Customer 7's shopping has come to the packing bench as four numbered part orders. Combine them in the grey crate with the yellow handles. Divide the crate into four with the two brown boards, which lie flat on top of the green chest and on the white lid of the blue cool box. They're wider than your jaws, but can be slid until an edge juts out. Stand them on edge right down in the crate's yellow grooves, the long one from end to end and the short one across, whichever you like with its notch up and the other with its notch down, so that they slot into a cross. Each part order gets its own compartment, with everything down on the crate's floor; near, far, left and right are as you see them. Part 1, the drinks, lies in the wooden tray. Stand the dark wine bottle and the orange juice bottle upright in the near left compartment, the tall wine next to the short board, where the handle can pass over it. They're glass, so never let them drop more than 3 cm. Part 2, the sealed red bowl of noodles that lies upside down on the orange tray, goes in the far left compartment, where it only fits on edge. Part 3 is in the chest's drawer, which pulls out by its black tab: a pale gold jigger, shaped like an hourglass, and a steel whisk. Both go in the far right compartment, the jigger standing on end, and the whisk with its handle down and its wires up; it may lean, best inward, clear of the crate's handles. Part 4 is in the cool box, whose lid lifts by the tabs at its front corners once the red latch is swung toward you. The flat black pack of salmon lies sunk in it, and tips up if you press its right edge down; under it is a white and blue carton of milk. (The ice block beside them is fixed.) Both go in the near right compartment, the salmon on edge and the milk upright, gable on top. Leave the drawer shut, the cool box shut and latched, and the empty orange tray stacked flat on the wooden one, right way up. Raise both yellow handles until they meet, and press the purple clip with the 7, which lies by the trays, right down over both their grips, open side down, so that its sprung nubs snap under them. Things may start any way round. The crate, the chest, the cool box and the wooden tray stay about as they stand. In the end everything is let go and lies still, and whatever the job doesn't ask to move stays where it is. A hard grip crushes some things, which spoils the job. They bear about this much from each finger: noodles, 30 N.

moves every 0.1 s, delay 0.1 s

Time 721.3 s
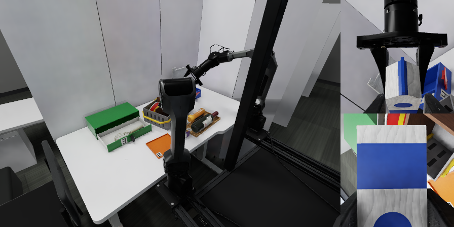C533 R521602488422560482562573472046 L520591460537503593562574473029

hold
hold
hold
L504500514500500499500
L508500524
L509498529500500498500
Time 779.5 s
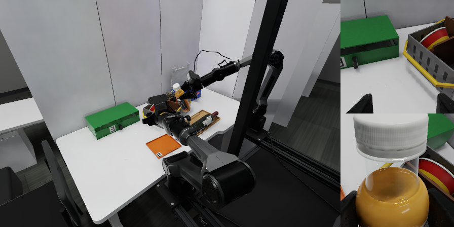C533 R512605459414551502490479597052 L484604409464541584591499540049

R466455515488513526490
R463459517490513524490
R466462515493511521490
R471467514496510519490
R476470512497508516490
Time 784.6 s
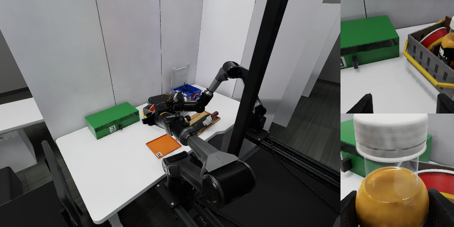C533 R488632470404516521522500598052 L484604409464541584591499540049

R503510502
R502508501
R502507501
R502507500
R501506500
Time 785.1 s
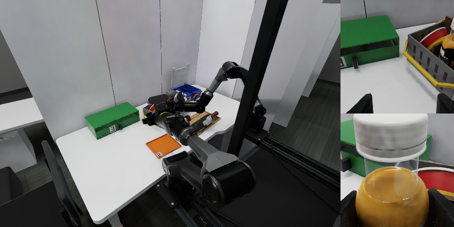C533 R489632470404516521522501598052 L484604409464541584591499540049

R501506500
R501506500
R501506500
R501505500
R501505500
R501505500
R501505500
R501504500
R501504500
R501504500
R501504500
R501504500
R501503500
R501503500
R501503500
R501503500
R501503500499500499514
R501503500499500500510
R501503500500500499509
R498495499
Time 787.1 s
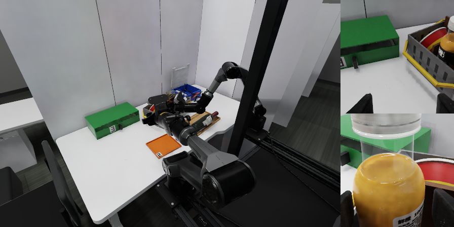C533 R490635470404519521522500598062 L484604409464541584591499540049

R497490499500500503500
R497489499500500504500
R497490500500500503500
R497490500501500503500
R511485497501500503500
R525480493501500503500
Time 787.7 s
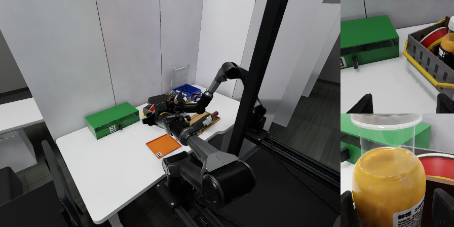C533 R490635471404519521522500598062 L484604409464541584591499540049

R529482492
R531481498494502501500
R532480506488504499500
R528480512481506498500
R523485516477507496500
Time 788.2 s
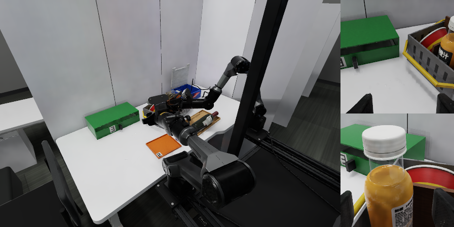C533 R500625469404517522523507597062 L484604409464541584591499540049

R519491518475508495500
R517495518475509494500
R517499517475509494500
R517502516475509494500
R517504515476509493500
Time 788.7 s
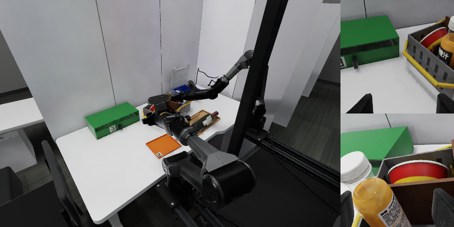C533 R507619477408528526535537586062 L484604409464541584591499540049

R517505513476509493500
R518506511476509493500
R519507510476509493500
R520507509477510493500
R520507508478510492500
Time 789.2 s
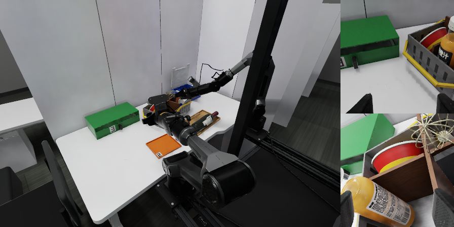C533 R514620482414544526549558564062 L484604409464541584591499540049

R521506506478510492500
R523506505477511492500
R525506504477512493500
R525506503478512493500
R526505501478513493500
